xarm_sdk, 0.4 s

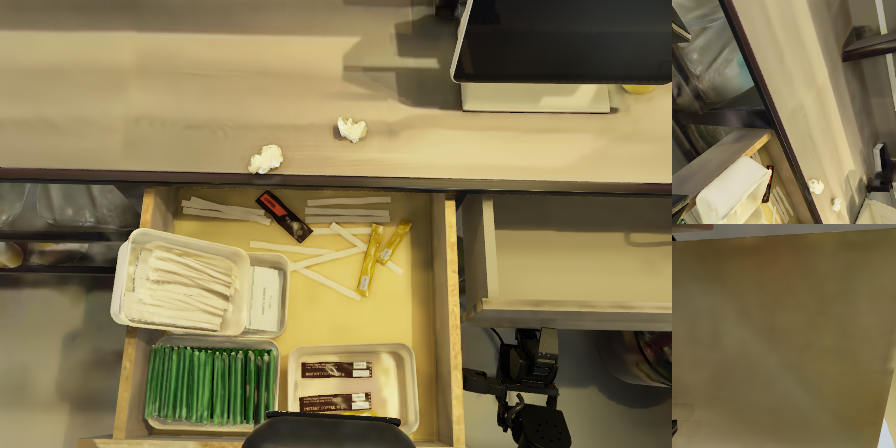R 332 -383 -164, 90 -8 43, -43 4 90, 105. L 265 532 198, 70 -40 -59, -50 -86 -2, 105. Camera 143 -10 904, 31 1 -95, 2 -100 0
right.set_servo_cartesian([331.6, -383.3, -164.0, 64.6, -0.1, 85.0])
right.set_gripper_position(850)
left.set_servo_cartesian([264.6, 532.2, 197.6, -178.3, -53.8, -31.5])
left.set_gripper_position(850)

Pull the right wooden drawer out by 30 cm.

right.set_servo_cartesian([245.1, -385.2, -163.7, 64.6, 0.1, 84.8])
